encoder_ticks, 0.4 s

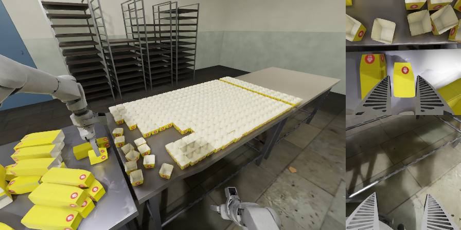R joints -68 0 1 -101 1 -55 0, 421 -235 -224, 48 0 -88, -2 -100 -1, 119. L joints -57 37 154 -55 -63 23 -57, 579 447 72, 0 0 -100, -85 -52 0, 66. Base. Camera 42 27 631, 84 1 -54, 0 -100 -2
1277,2047,2058,893,2058,1420,2047,119,1395,2467,3802,1428,1334,2314,1400,66,0,0,2048

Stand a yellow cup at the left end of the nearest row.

1277,2047,2058,893,2058,1420,2047,119,1364,2471,3810,1408,1339,2324,1389,66,0,0,2048
